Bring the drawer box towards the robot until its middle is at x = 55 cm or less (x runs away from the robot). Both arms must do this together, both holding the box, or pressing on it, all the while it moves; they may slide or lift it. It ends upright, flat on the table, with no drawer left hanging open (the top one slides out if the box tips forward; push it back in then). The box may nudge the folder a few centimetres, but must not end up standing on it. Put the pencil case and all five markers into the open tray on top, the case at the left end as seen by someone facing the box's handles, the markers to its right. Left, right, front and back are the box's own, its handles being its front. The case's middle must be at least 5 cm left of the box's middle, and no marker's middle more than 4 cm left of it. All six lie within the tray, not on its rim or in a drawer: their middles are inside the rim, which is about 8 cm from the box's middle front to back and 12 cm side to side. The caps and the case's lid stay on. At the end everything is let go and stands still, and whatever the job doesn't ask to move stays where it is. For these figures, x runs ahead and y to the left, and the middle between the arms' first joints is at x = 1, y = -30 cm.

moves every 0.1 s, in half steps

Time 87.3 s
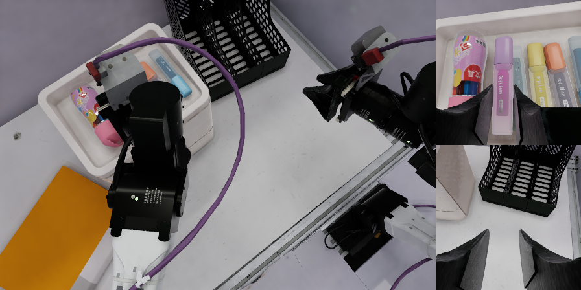C574 R540620316434529570573499569036 L453617304441534573580511559024

L486504499
L493502500
hold
L503496500
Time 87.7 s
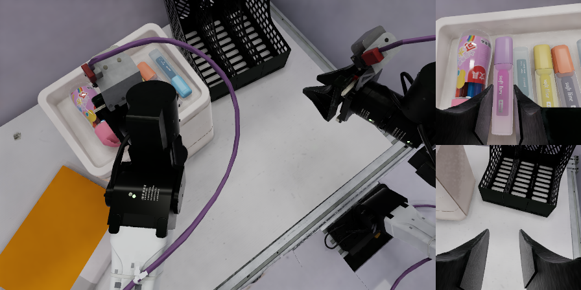C574 R540620316434529570573499569036 L451618304439534572578511561024

L503494500
L503494500
L503494500
L503496500
hold
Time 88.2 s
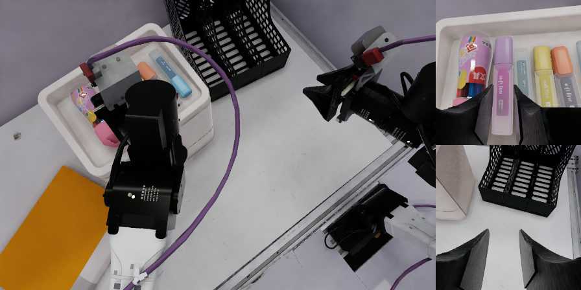C574 R540620316434529570573499569036 L451617304439534572578511562024

hold
hold
hold
hold
L502498501500502500514
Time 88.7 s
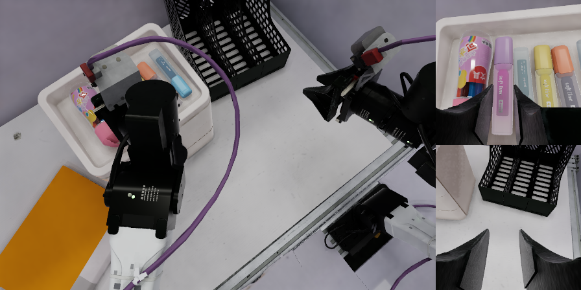C574 R540620316435530570573499569036 L451617304439534571578511561024

L502498501500502500508
L502486501500502500507
L502474501
L503460500
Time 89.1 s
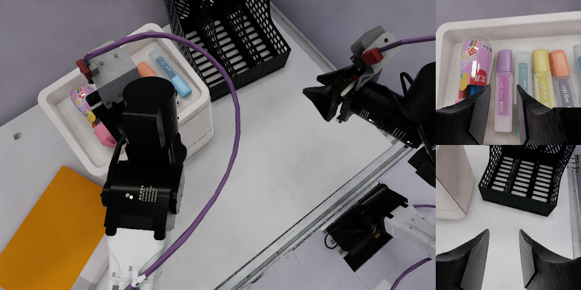C574 R540620316435530570573499569036 L451614305439533572578510562032

L502454497
L501458486496502502500
L500464477495502504500
L498478456495502506500
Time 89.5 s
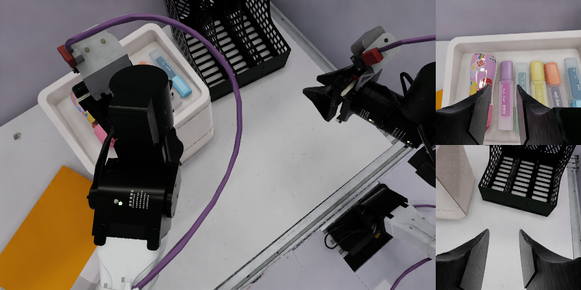C574 R540620316435530570573499569036 L451606304439531573578508562032

L496474439498502509500
L492466427503502510500
L490440423513502510500
L492428434520500510500
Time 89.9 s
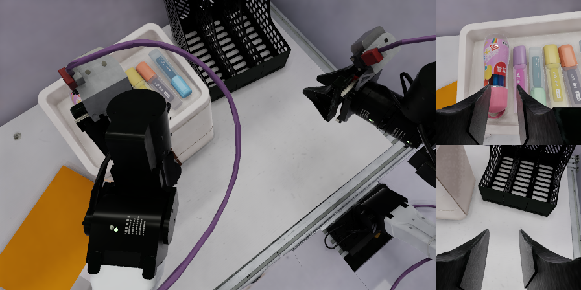C574 R540620316435530570573499569036 L450607295439532572578513561032

L493438442520500510500
L496456455516500509500
L499470462511502508500
L498474469510502507500
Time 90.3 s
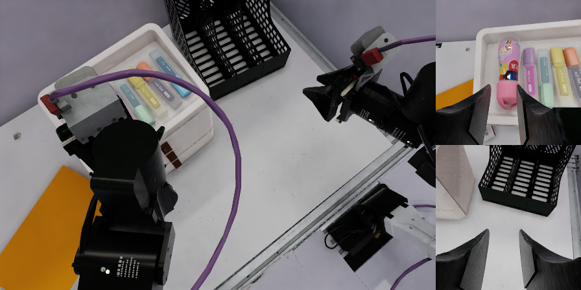C574 R540620316435530570573499569036 L449602289438527574578511562032

L498474469508502506500
L500472470508502506500
L500474470508502506500
L500476470508500506500
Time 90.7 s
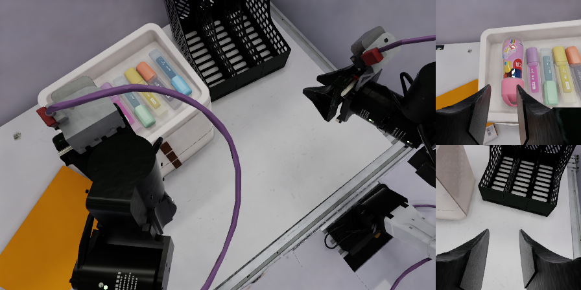C574 R540620316435530570573499569036 L449601287438524575578512561032

L500478470508500506500
L499478472506500505500
L499480472506502505500
L500480477506502505500
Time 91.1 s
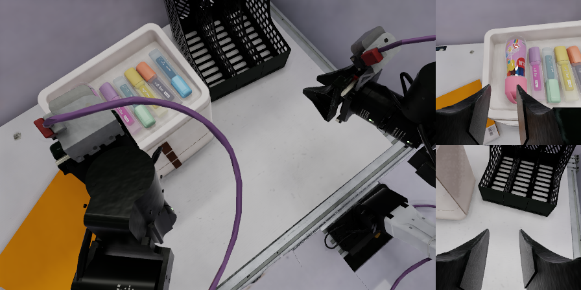C574 R540620316435530570573499569036 L449600284438523575578512562032

L500484480505502504500
L501484486505502504500
L501488486
L501488486
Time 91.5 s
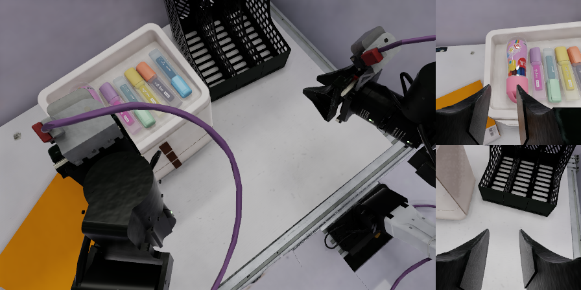C574 R540620316435530570573499569036 L449599284438522575578512561032

L501488486
L501486488
L502486494
L501496498
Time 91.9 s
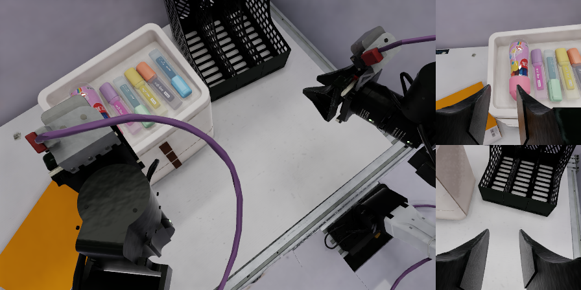C574 R540620316435530570573499569036 L449597282438519576578511561032

L502504501
L502510501
L502506501
L502506501
L499504502
L499504502
L499504502
L499504502
L499504502
L499504502
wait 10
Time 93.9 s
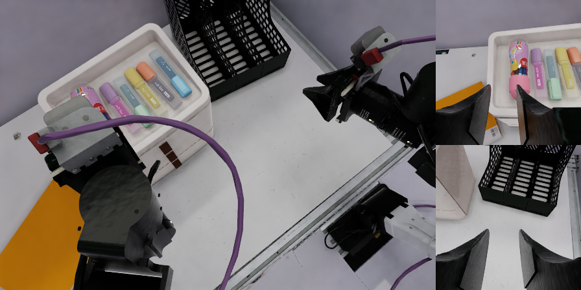C574 R540620316435530570573499569036 L449597282438519576578512561032

hold
hold
hold
hold
hold
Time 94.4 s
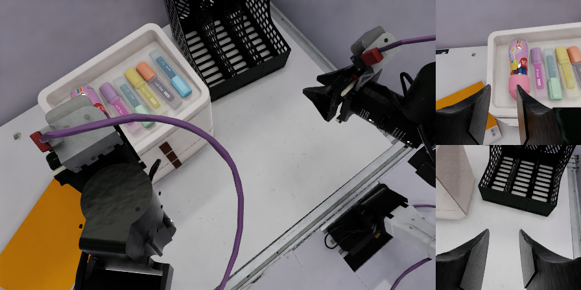C574 R540620316435530570573499569036 L449598282438520576578512561032

hold
hold
hold
hold
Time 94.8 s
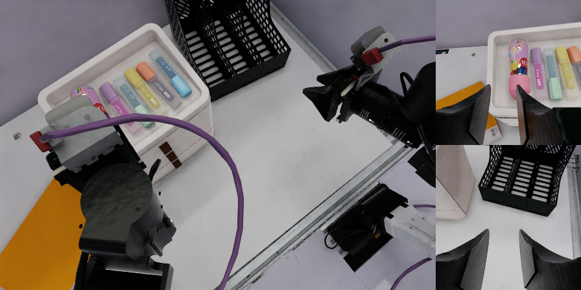C574 R540620316435530570573499569036 L449598282438520576578512561032

done
